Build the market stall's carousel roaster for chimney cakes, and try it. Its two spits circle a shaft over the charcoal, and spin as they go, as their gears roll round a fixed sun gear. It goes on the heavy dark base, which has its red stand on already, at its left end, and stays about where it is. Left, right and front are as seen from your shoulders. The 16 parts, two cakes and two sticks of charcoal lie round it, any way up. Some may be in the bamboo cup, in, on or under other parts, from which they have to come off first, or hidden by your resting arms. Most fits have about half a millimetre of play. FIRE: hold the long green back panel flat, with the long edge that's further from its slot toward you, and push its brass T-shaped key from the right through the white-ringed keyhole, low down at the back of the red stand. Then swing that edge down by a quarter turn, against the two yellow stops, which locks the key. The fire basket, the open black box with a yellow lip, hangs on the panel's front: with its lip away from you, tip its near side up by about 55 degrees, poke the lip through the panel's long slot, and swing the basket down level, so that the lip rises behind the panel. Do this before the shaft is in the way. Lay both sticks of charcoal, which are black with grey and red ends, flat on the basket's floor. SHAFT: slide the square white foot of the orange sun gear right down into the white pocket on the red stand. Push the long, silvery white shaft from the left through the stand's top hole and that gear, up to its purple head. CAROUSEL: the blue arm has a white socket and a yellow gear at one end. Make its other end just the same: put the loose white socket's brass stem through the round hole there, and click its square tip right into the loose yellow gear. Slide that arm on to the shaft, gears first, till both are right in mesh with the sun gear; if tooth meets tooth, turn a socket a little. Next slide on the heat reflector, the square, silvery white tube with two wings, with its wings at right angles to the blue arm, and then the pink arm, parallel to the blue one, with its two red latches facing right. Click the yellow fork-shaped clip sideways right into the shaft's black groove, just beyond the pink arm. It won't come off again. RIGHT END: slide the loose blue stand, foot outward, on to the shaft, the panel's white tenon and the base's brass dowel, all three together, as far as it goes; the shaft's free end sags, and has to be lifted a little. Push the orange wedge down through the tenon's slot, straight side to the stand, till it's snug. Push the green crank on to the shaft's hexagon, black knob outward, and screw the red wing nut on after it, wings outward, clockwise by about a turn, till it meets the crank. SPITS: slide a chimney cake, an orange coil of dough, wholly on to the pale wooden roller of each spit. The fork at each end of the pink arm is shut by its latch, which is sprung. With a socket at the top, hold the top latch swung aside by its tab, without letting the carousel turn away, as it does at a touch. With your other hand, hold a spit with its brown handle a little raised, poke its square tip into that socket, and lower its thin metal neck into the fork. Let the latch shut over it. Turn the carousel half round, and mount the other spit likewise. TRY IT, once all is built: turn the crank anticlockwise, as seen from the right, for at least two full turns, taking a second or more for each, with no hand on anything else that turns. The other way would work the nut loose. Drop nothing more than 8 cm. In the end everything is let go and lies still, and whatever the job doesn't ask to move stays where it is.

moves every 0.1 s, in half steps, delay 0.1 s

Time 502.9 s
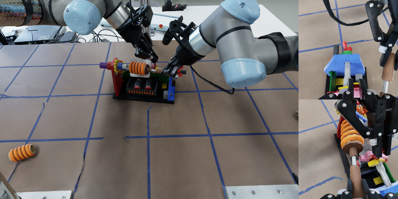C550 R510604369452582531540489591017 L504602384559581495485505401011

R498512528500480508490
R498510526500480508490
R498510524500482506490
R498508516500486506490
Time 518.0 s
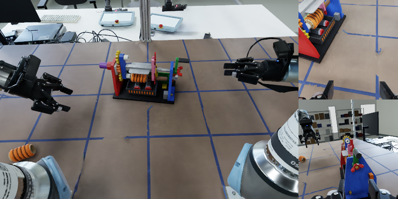C550 R569603370405517526528508596041 L427616342567572516519504402071

R697506386472538462500 L321568387500476490500
R697506386472538462500 L323568387502476488500
R697506386474540464500 L323568387502476488500
R697506386474540464500 L321568387502476488500
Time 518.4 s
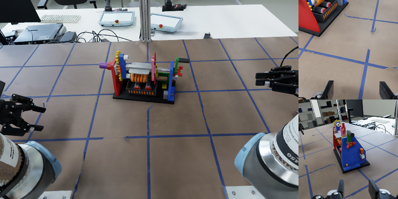C550 R592604356414535537544513589041 L405624329568570522529503404071

R699504384476542466500 L327566391500476490500
R699504384476542466500 L331564393500478490500
R699508384476542466500 L355554409500482492500
R699512384476542466500 L379544425500484494500
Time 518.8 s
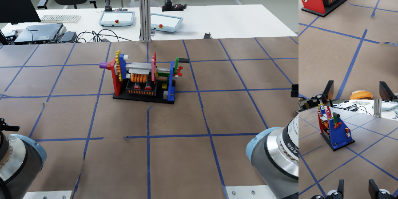C550 R616604343427551546560514579041 L384632316569566529538501408071

R697530386478542466500 L400536439500488494500
R695544388480544468500 L416530449500488496500
R689570391482542468500 L440522464500492498500
R681590393482542470500 L460514476
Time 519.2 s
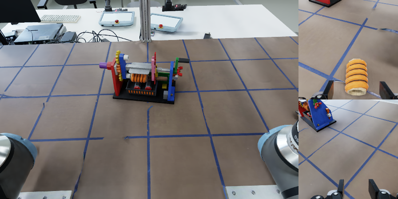C550 R640607330444564552574511566041 L371637308569564533543500410071

R665608401484538474500 L476508486
R653618409486536476500 L486504492
R631612423488530480500 L492502496
R613602433490526482500 L496500498
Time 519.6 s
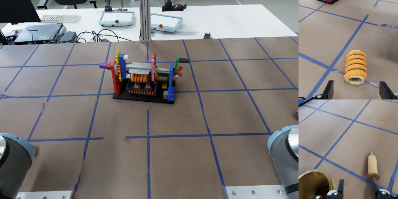C550 R661619318461574556585505552041 L368638306569564534545500411071

R586582449494520486500
R564562461496516490500
R542542474498510494500
R524524484498506496500
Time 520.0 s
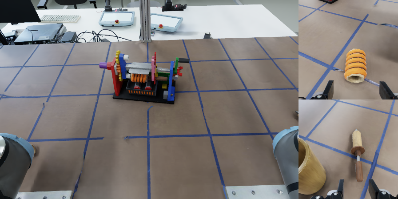C550 R672630311472578556590501544041 L367638305568564535545500411071

R514514492
R506506496
R504504498
hold
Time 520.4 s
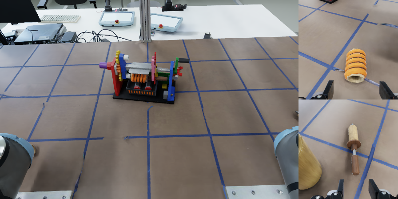C550 R674632310474578556590500543041 L367638305568564534545500411071

hold
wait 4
R496512510 L512514506500504500500
R494524522 L524528510500508500500
R488546540 L540546516502510500500
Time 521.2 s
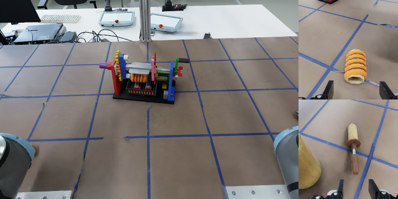C550 R674633310474578556591500542041 L368639306569564534545500410071

R484562556500500502500 L552558520502512500500
R484568558 L556560522502510500500
R482568558 L556558522500508500500
R482562552 L550548520
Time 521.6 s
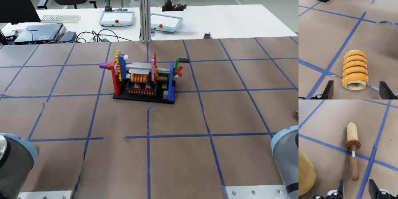C550 R673640316473578556591500542041 L374646308570564531540501408071

R482558546 L542540518
R484548538 L530528512
R486540532 L518518508
R490528522 L510510504500502500460
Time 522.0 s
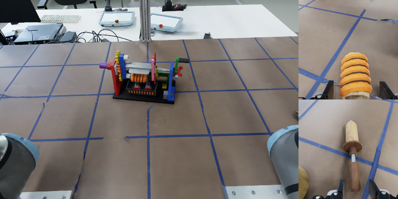C550 R671646321473578556591501542041 L379650310571564530539500408071

R492518514 L504506502500500500460
R496510508502502500460 L502502500500500500460
R498504504502502500460
R498502502502500500460 L500500500500500500460
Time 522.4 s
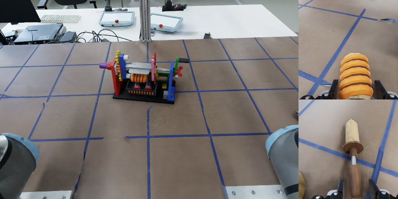C550 R670649323473578556591501542041 L379650311571564530539500408053

L500500500500500500460
R500500502500500500473 L500500500500500500460
R500500502500500500483 L500500500500500500460
R500500502500500500483
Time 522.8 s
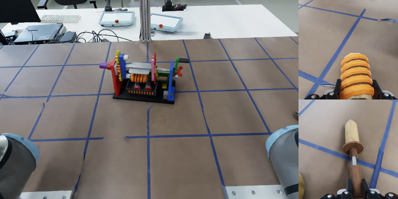C550 R670649323473578557591500542018 L380651311571564530539500408048

R500500500500500500483
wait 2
R500480500 L498482500
R500462500 L498464500
R500426516 L504438504
R502394532 L508418506500502500490
R496376550 L540416526500508500490
R492368562 L570418543500512500490
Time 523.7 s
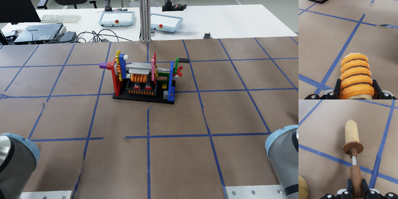C550 R670642325473578557591501542018 L380645311571564530539500408048

R469374566500494500490 L607422565500520500490
R449382568500490500490 L635424583500524500490
R409396569500482500490 L655426595500528502490
R375410571502476500490 L667424601500530502490
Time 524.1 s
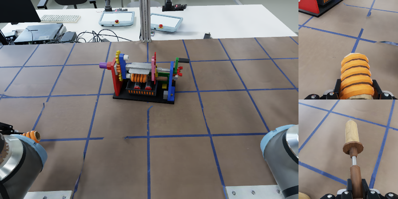C550 R666626333471578556590501544018 L394634320573564524531500405048

R341424571502470502490 L675424605502530502490
R319434571502464502490 L679424605502530500490
R301444568502462502490 L681424607502530500490
R293448568502460502490 L683424607500530500490
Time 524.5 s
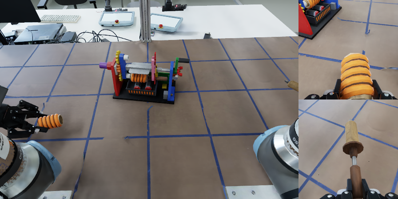C550 R647617342464577552583501556018 L414625332575564514519500402048

R289452564502458502490 L683422609500532500490
R286456562502458504490 L685422609500532500490
R284460556502458504490 L685422609500532500490
R282464552502458504490 L685424609500532500490
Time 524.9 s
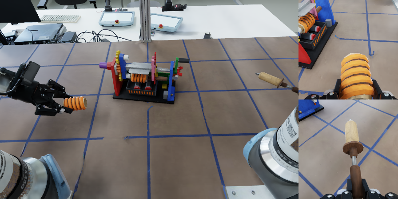C550 R625612349456576547574501568018 L433618344576564506507500400048

R280466544504458504490 L677426605500530500490
R280468540504456504490 L671430601500528500490
R278470532504456504490 L647440585500524500490
R278472528504456502490 L625448573502520500490
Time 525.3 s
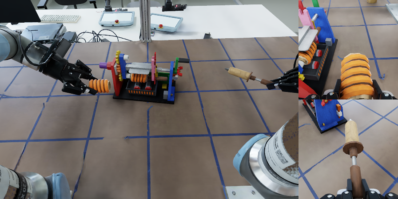C550 R598608356446575539560502580018 L454609357576564496495500400048

R276474520502456502490 L600458559502516500490
R276476514502456502490 L582466549502514500490
R276476510502456502490 L556476534500510500490
R276478506504456504490 L536484522500506500490
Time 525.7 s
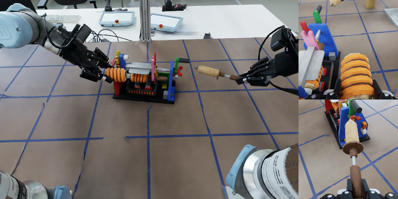C550 R571605358439574529545502590018 L467604364576564490487500401048

R284480504504456504490 L520490512
R292480502504458504490 L510494506
R320482503502464502490 L504496504
R344484501502470502490
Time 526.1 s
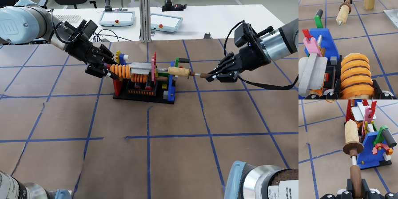C550 R546603359434573518528501596018 L470603366576564489485500401048

R378488501502476502490
R404490501502482502490
R436492501502488502490
R462494502502492500490
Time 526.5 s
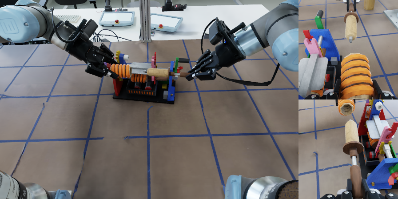C550 R529601359432572511517501599018 L471602367576564489485500401048

R480496502
R490498502
R496498502
hold
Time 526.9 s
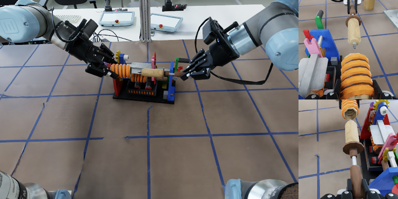C550 R526601359431572510514500599018 L471602367576564489485500401048

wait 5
L510498498506504500490
L518496498512508502490
L534494496516510502490
L546494494516512502490
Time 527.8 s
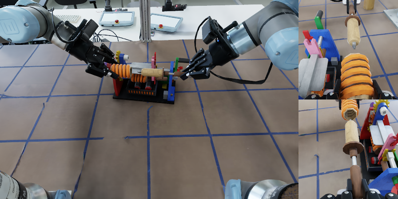C550 R526601359432572510514500599017 L471602367575565489484502401048

L552494492512508500490
L556496492508506500490
L556496492
L556498492
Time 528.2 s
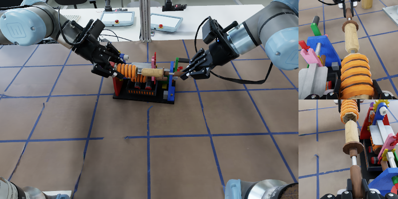C550 R526601360432572510514500599017 L477602366575566490480507402048

L560498492
L564500491
L572500489
L580500489
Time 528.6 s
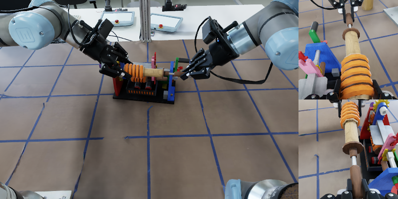C550 R526601359432572510514500599017 L484601365575566490480508402048

L578500489
L576500489
L566500491
L558500490
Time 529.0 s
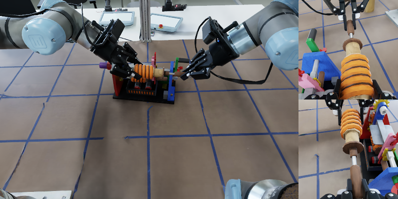C550 R526601359432572510514500599017 L492601364575566490480508402048

L540500492
L526500494
L516500496
L512500496
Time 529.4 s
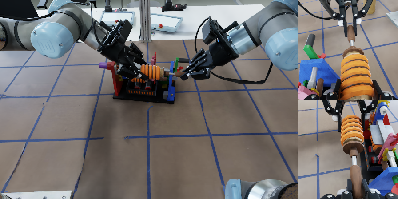C550 R526601359432572510514500599017 L497601363575566490480508402048

L508500496
L506500496
L506500496
L506500496
L508500498500504502490
L510500500
L510500500
